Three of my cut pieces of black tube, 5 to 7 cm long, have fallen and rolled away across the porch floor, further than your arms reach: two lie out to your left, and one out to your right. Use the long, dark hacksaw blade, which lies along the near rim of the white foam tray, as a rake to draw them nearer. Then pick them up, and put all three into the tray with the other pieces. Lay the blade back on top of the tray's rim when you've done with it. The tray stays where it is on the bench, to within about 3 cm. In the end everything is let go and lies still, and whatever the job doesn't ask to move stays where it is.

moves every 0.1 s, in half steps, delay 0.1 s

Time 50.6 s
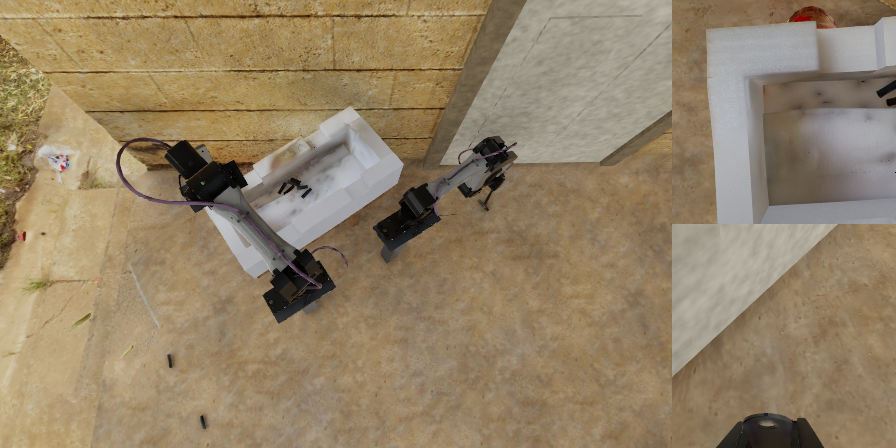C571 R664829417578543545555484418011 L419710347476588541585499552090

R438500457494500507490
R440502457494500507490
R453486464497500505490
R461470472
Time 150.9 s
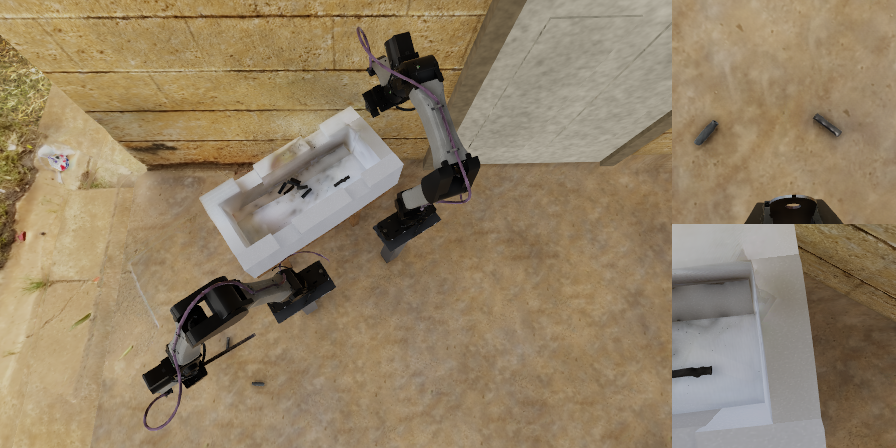C571 R528712414478590539587500549087 L385791235478596481440502580011

L546424626527510455490
L546416624527510455491
L551414623525510455490
L553412624525508455491
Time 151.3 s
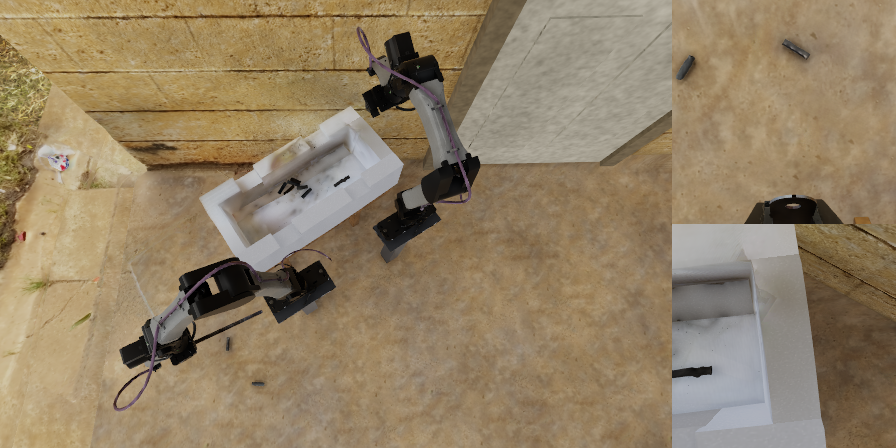C571 R528712414478590539587500549087 L385776253492599492448503585011

L562416628526508453490
L570418630526506453490
L577434617525504457491
L580446603521500462490
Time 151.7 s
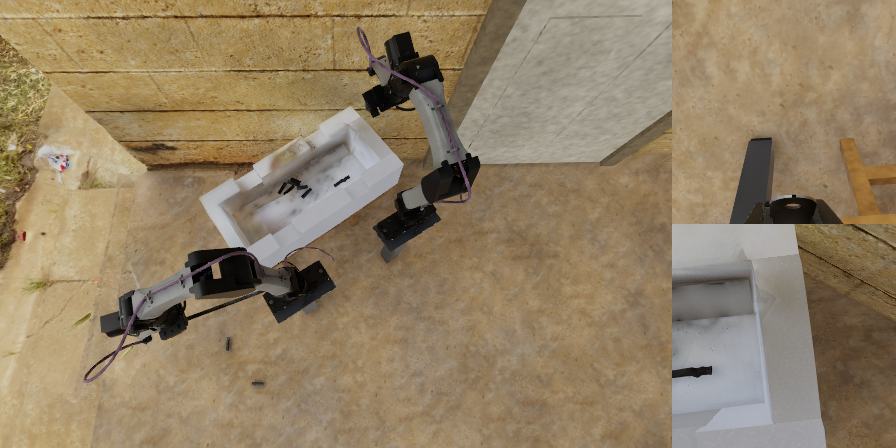C571 R528712414478590539587500549087 L388762271506600499456504590011

L577454590520498466491
L562466566517496473491
L558470565514496477490
L563474571514494477490
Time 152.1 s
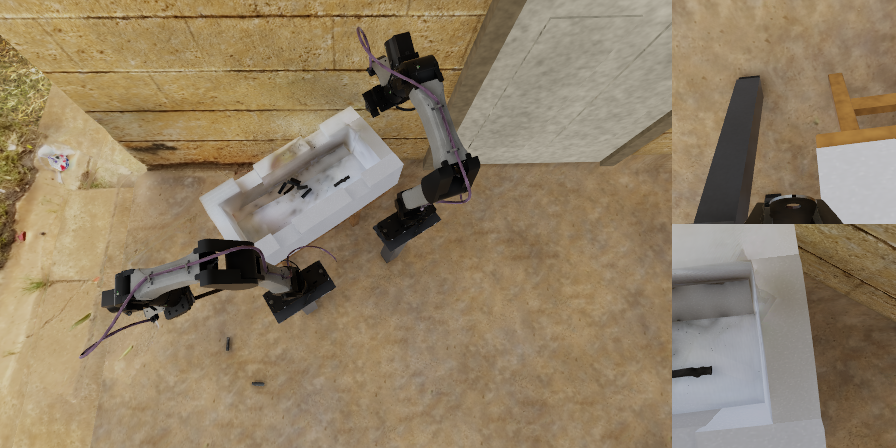C571 R528712414478590539587500549087 L395756282517599504457503590011

L569472580514496477490
L564480567514496477490
L575490563514492477490
L582496563512490474490
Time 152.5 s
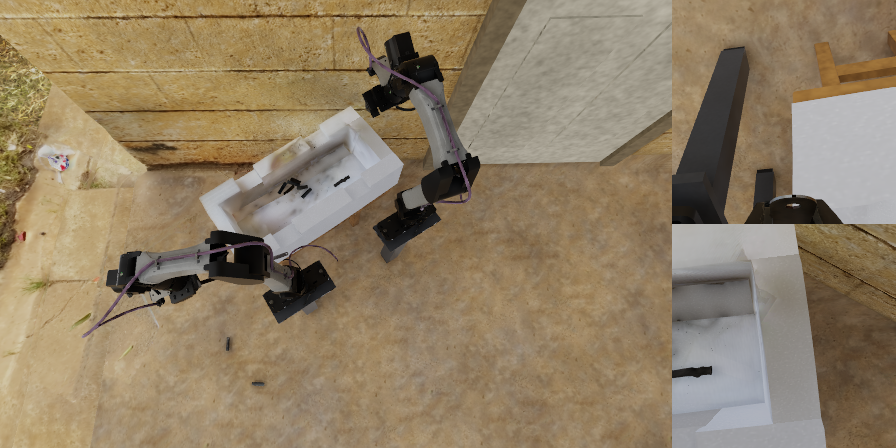C571 R528712414478590539587500549087 L400751292520598508459501591011

L592496571512490474490
L574494561511492478490
L577500557509490478491
L583506557509488478490
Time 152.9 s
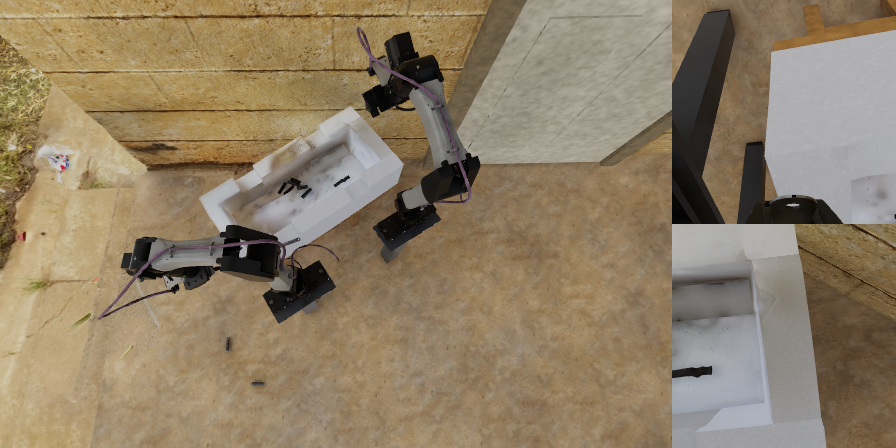C571 R528712414478590539587500549087 L409750302523597511458500591011

L594510562508488477490
L578506552509490481490
L575508549508486483490
L577514549506484483490
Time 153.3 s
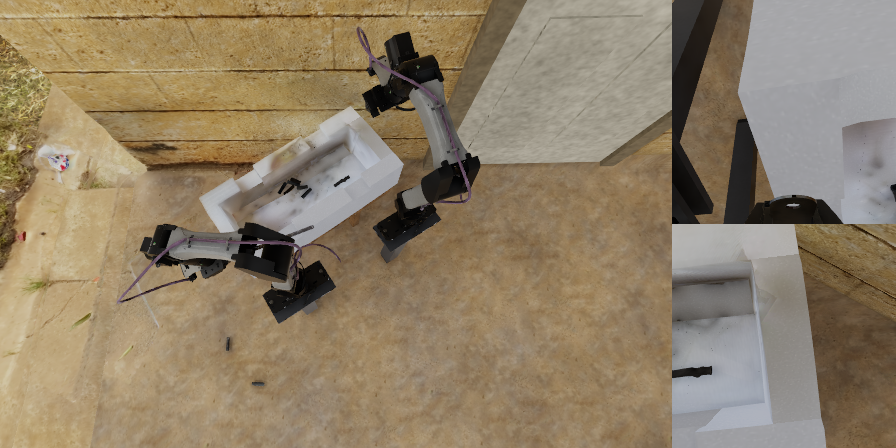C571 R528712414478590539587500549087 L420750309526595514456499590011

L588518554507484481490
L571514548506486483490
L569514545506484485490
L573516548504484484490
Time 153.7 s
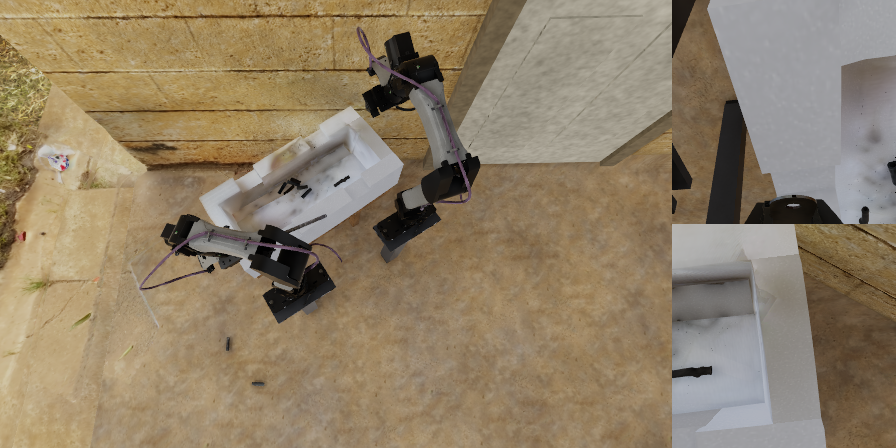C571 R528712414478590539587500549087 L430752316528595517453498588011

L585518555504484482490
L570514543504484482490
L568516543502482482490
L571518546502480482490
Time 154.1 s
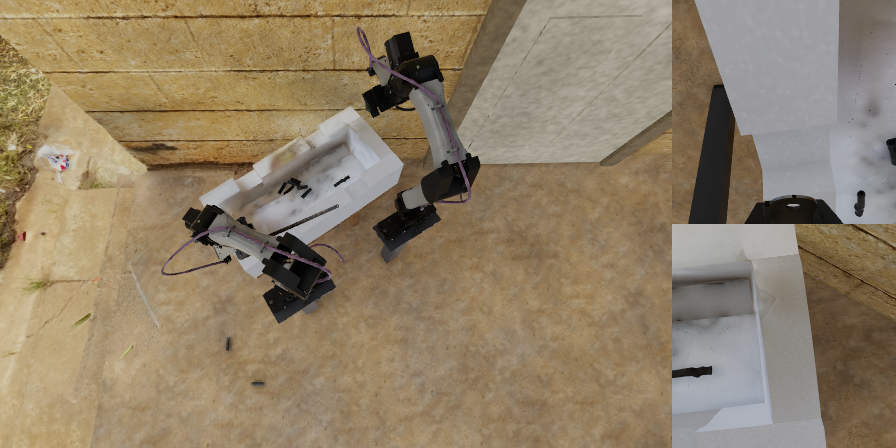C571 R528712414478590539587500549087 L440753324528594519451497587011

L584520553502482482490
L568514541502482482490
L564524540500480482490
L564536540498480483490
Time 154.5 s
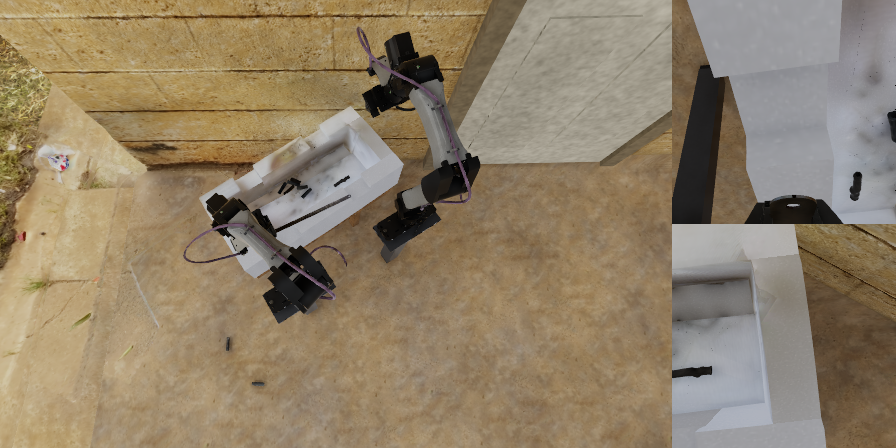C571 R528712414478590539587500549087 L450755331529593523449495586011

L568542541498482483490
L552546533497482485490
L531548526499482487490
L521548517496486489490
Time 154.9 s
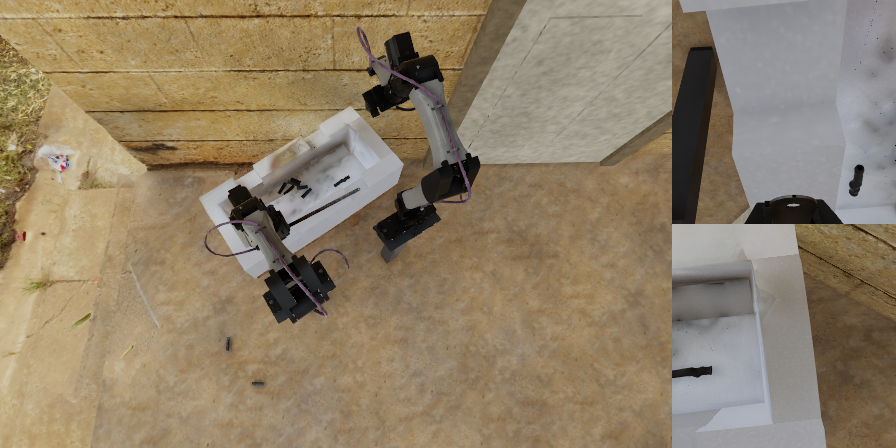C571 R528712414478590539587500549087 L458761336530592524446496584011

L518544512496490489490
L517536508496494489490
L516534502496494489490
L515530497496496489490
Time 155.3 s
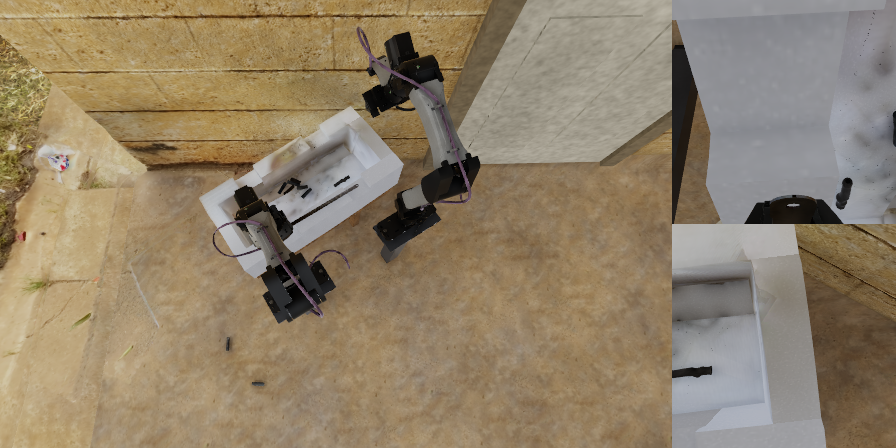C571 R528712414478590539587500549088 L459766338529592526444495582011

L515530495495498488490
L516530494495500488490
L516532492493500488490
L515532489492500490490
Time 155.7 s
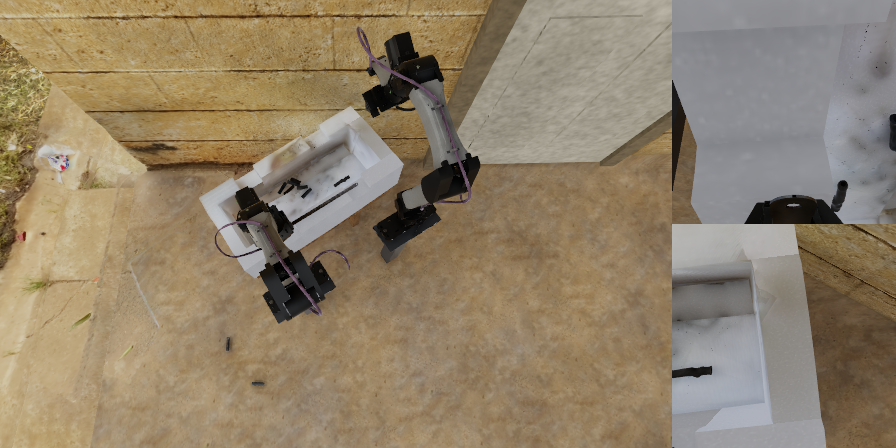C571 R528712414478590539587500549088 L459768339531591527443494582011

L513528487492498492490
L512524484489498493490
L512522482489498493490
L510520482489500493490
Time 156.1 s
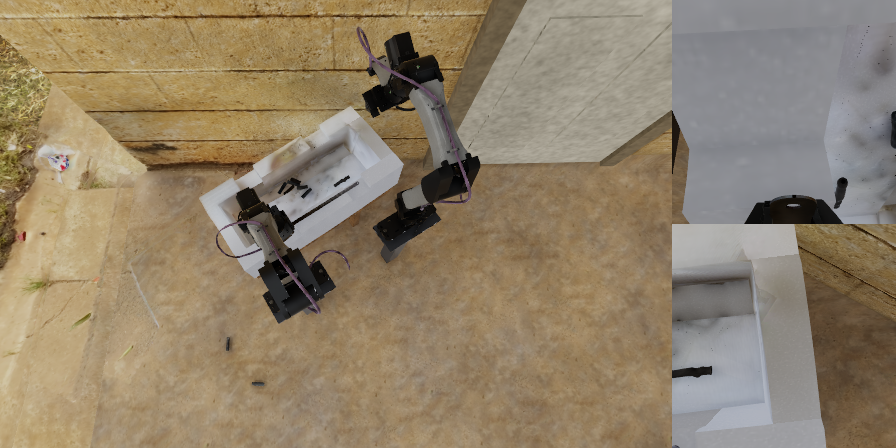C571 R528712414478590539587500549088 L460769340532590528443494582011

L510520482489500493490
L510520482489500493490
L509518481489500495490
L507514481490500498490
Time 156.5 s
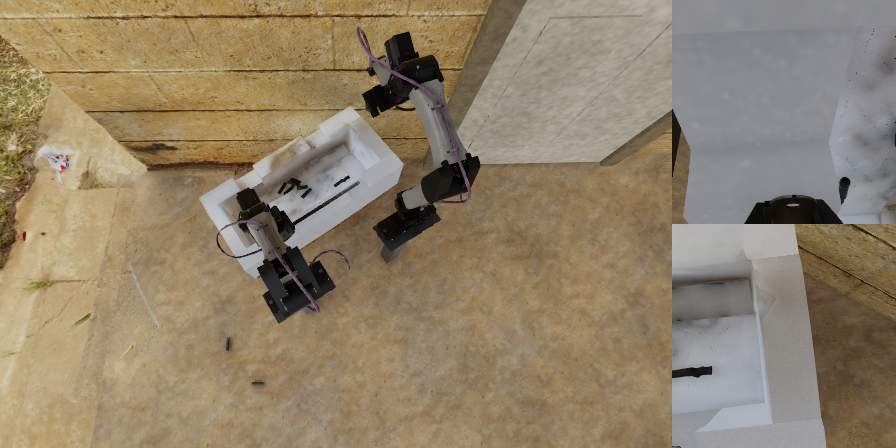C571 R528712414478590539587500549088 L461770340534590528442497582011

L502510484492500500490
L501508486492500500490
L499506487493502502490
L499506487493502502491
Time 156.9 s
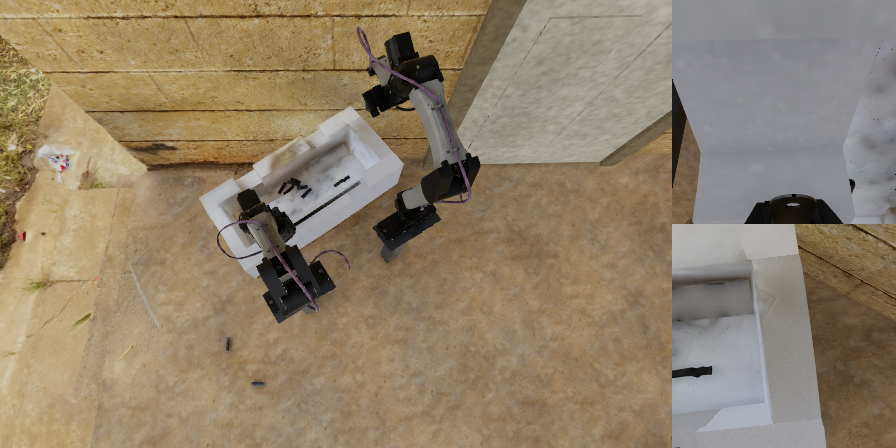C571 R528712414478590539587500549088 L461771339535590527442498581011

L498504489
L498504489
L498504489
L498504491
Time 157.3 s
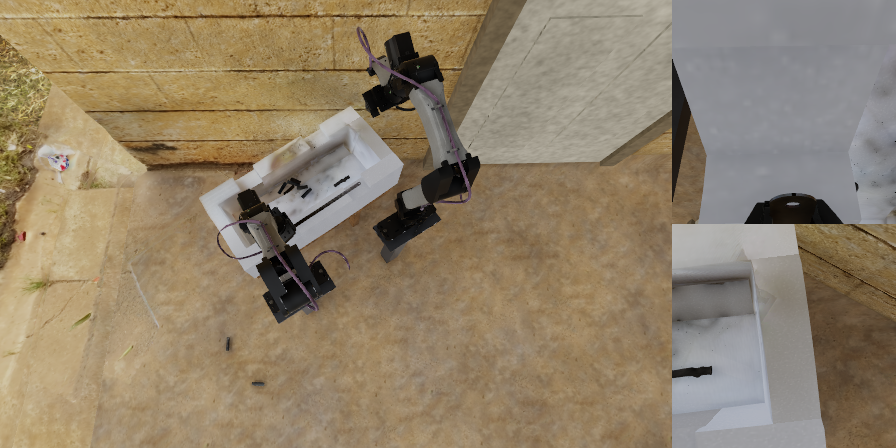C571 R528712414478590539587500549088 L461771339535590526442499582011

L497504495
L497502497
L499502498
hold
L498502500500500502523
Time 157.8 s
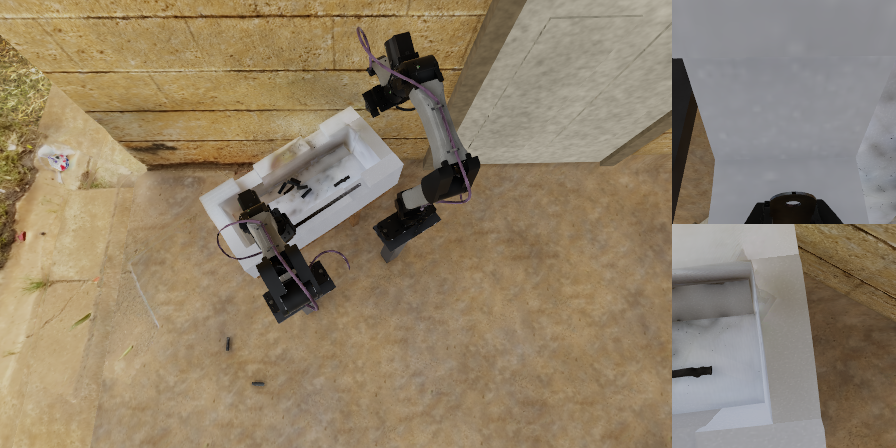C571 R528712414478590539587500549088 L461771338535590525442500582011

L498502500500500502523
L501496506503498497518
L507484524513498491500
L509482531517496490500
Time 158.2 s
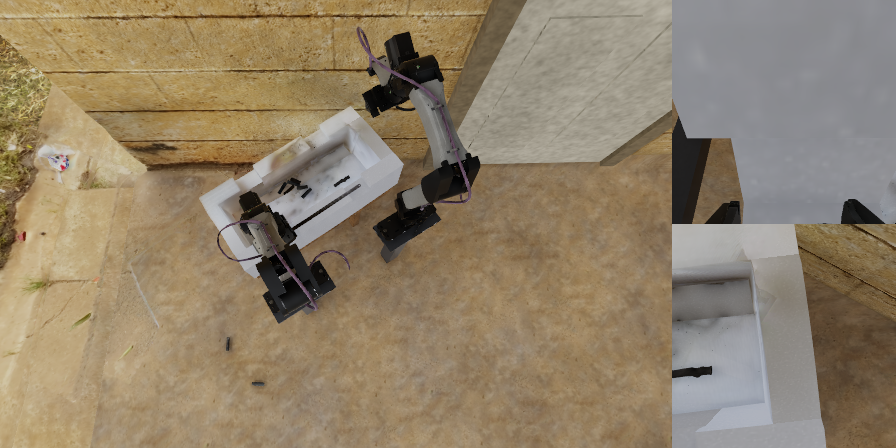C571 R528712414478590539587500549088 L460774334530594517444503583032

L510482529515498489500
L508484529514498491500
L507484524512498493500
L504488519509498496500
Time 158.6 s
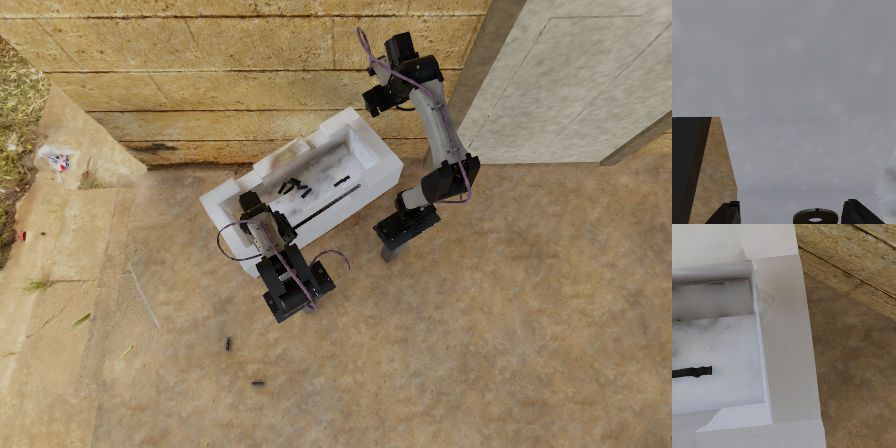C571 R528712414478590539587500549088 L461773336533592521444501583032

L501492513507498498500
L501496506
hold
hold
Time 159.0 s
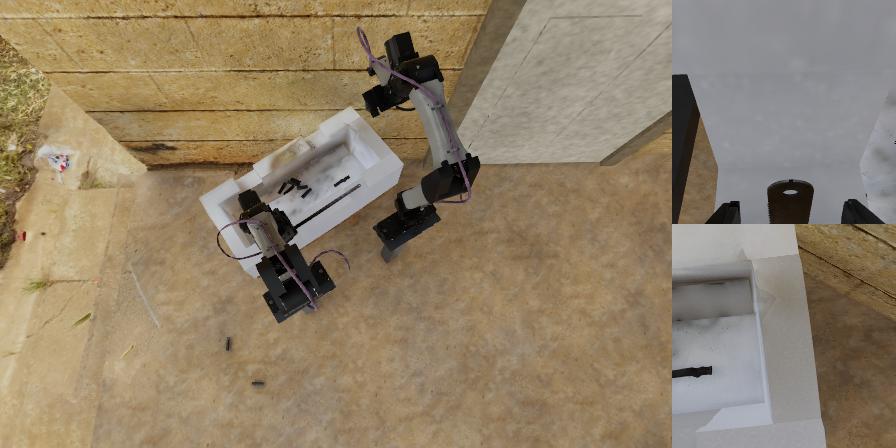C571 R528712414478590539587500549088 L461772338534591524443500582032

hold
hold
hold
L490466491
L481434485
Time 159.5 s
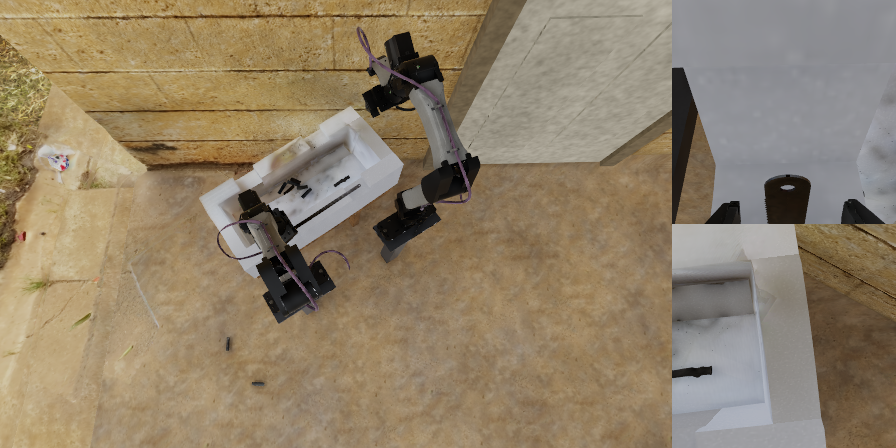C571 R528712414478590539587500549088 L461771338534591524443500582032

L455416473498508501506
L441422455492516500506
L438454440484526498513
L442480435482536498510
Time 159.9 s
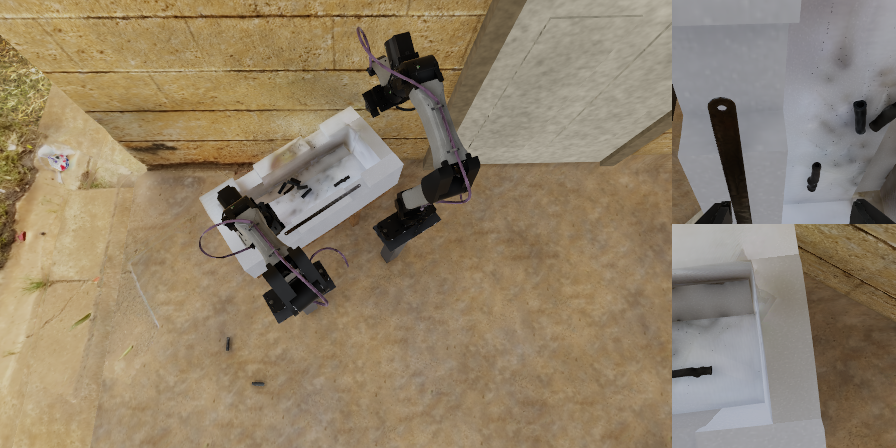C571 R528712414478590539587500549088 L449756338530591528441494581043

L442496435482540498506
L459500447486536499500
L454500452487536501511
L448498451487536501511
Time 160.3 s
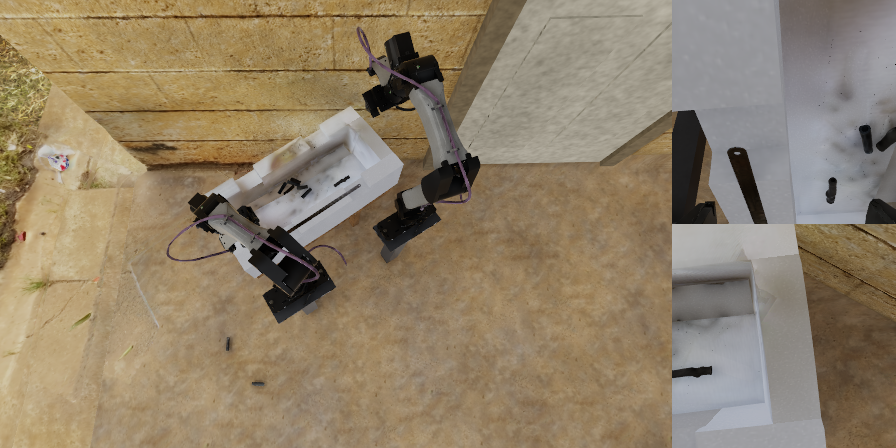C571 R528712414478590539587500549088 L439755332533592520452498588053

L430498448487536501506
L445502454488530499500
L450504453488532499510
L448504451488534499510
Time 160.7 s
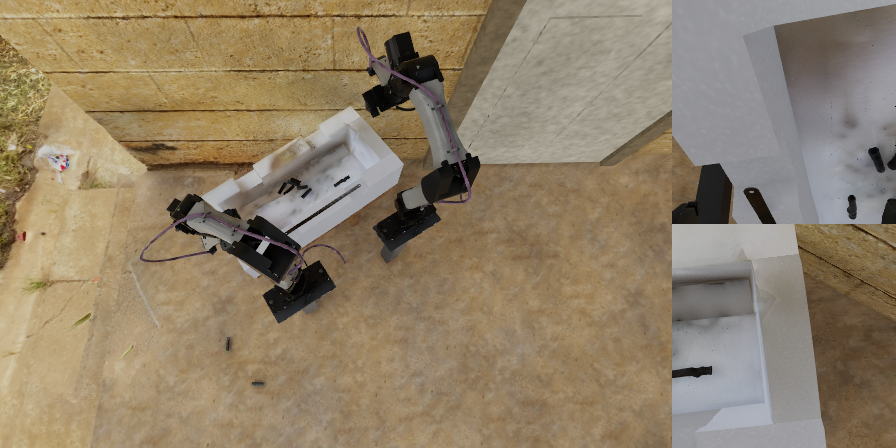C571 R528712414478590539587500549088 L427754328533593514462499593063

L432504447488534499506
L448506453488528499500
L452516450488528499509
L453522446488530499509
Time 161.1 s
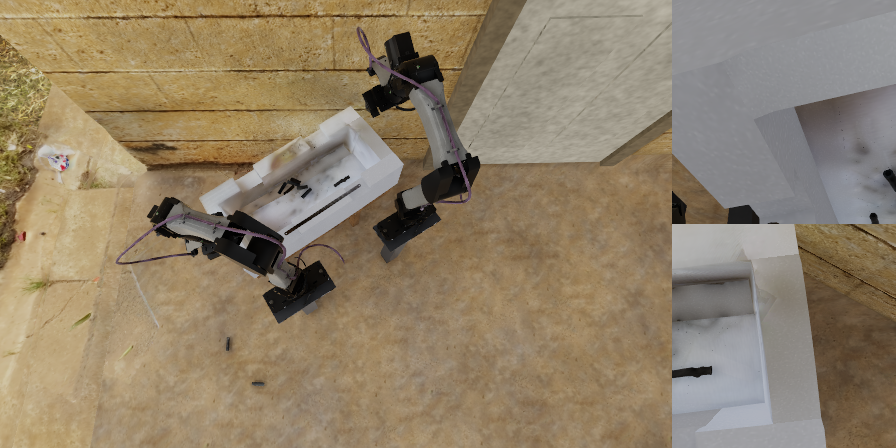C571 R528712414478590539587500549088 L416755323531595509472500596073

L440528440488530499505
L450524449488526499500
L455536448489526502506
L455546446491524504506
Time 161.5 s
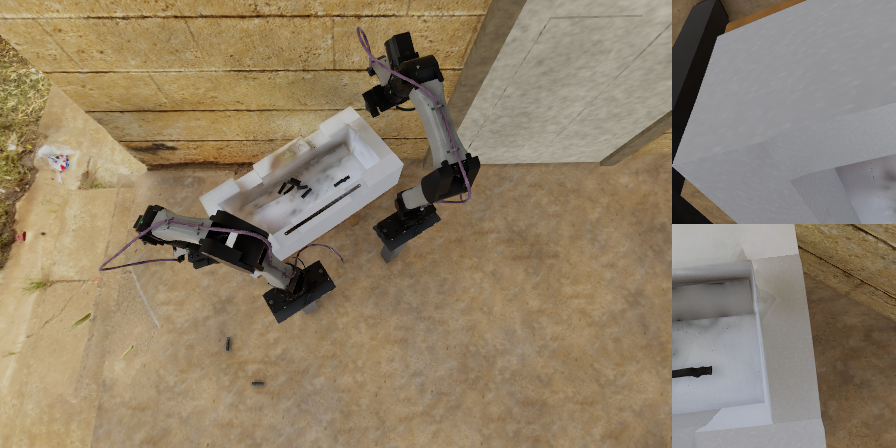C571 R528712414478590539587500549088 L407758317531595503481503598080

L446558440490524506500
L456550450490520506500
L462558452492518506500
L468568451492518508500
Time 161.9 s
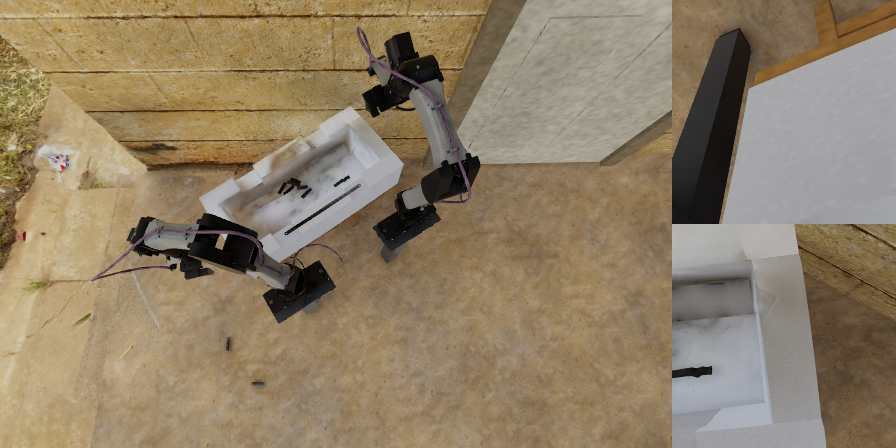C571 R528712414478590539587500549088 L400765311527596500488503599083

L470584444492516506500
L481576450491514502500
L484578453493512504500
L486582454494510507500
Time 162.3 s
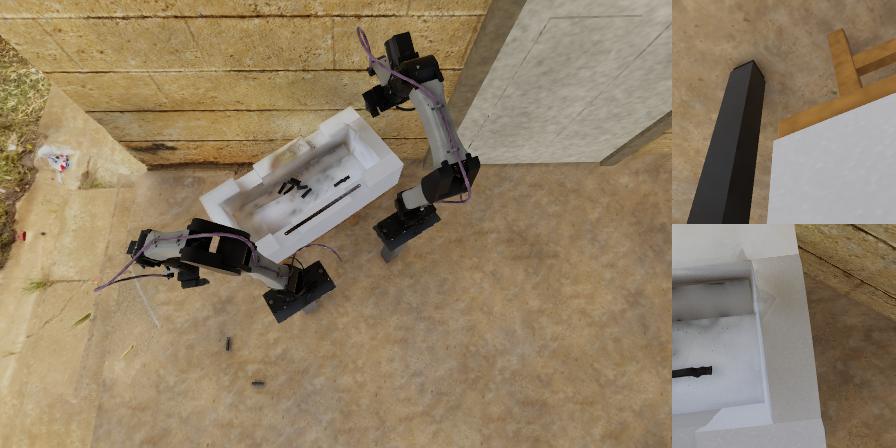C571 R528712414478590539587500549088 L396774305523597498491504600083

L492594449494508507500
L492580455495508505500
L492580457494508507500
L488582456496508509500
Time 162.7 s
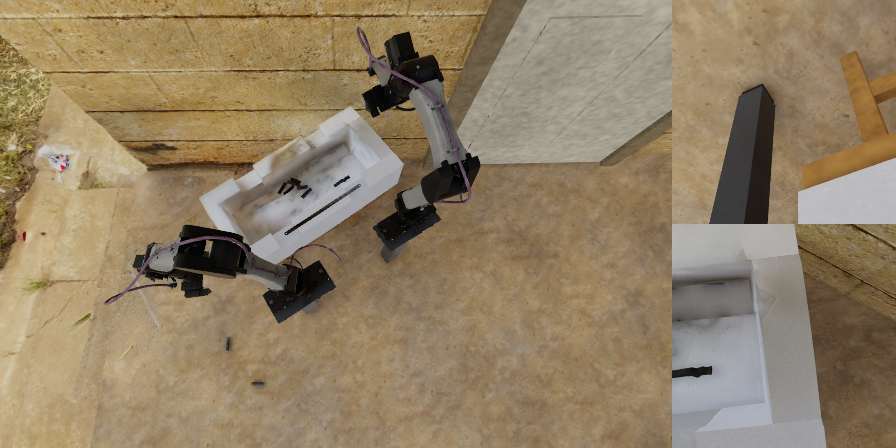C571 R528712414478590539587500549088 L394785299519598498492503600083

L493594451494508507500
L496580456495508505500
L494580457494508507500
L492582457496508509500
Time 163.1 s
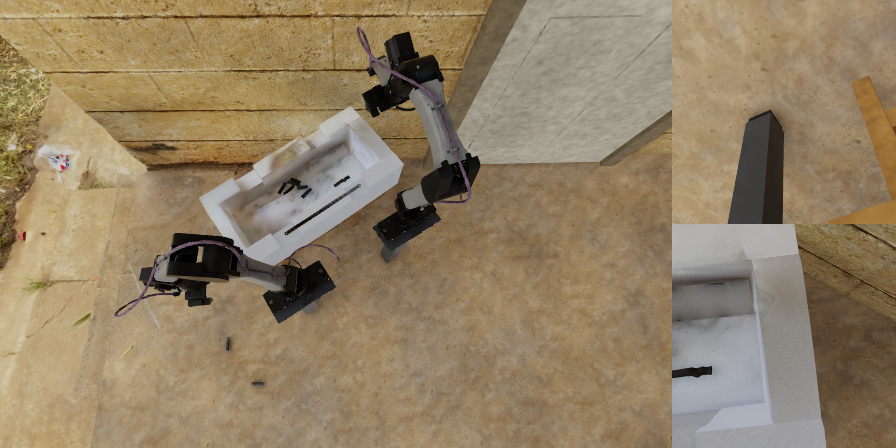C571 R528712414478590539587500549088 L393796294515599499493502600083

L495594452494506507500
L502580457495506505500
L500578459494508507500
L496580458494508509500
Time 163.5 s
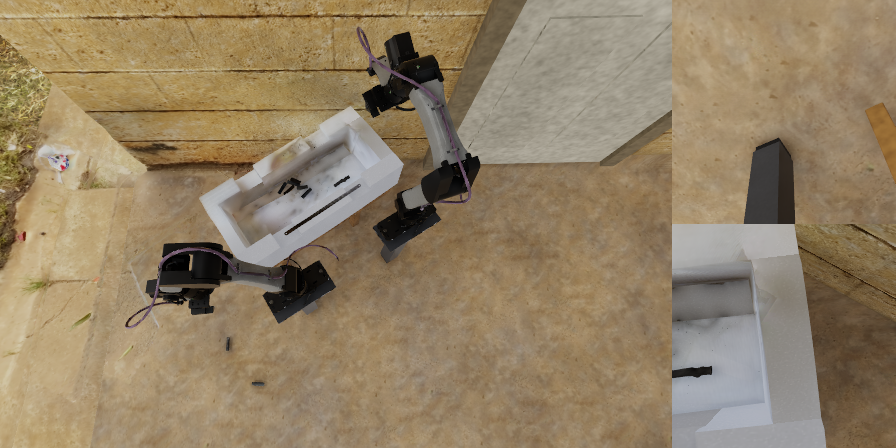C571 R528712414478590539587500549088 L391807289511599499493502600083

L497592452494508507500
L504578458495506505500
L503576460495506505500
L500578459496508507500
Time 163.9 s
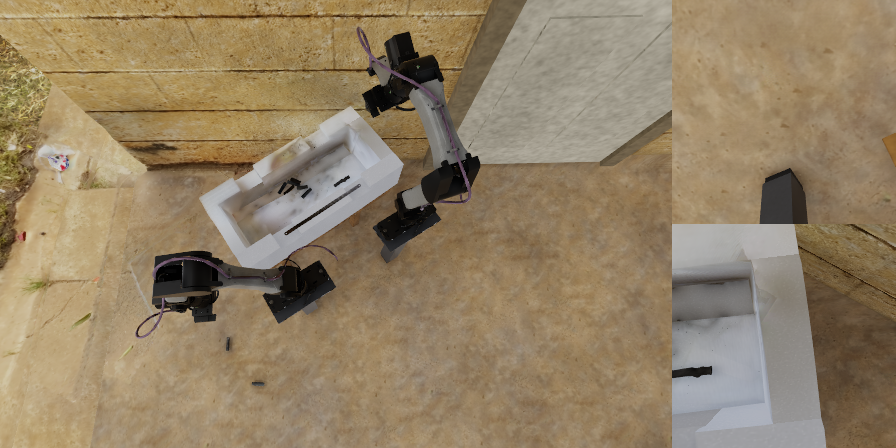C571 R528712414478590539587500549088 L390818284507600499493501600083

L500592455496506507500
L503576460497506505500
L493572461496506509500
L485572461495508511500
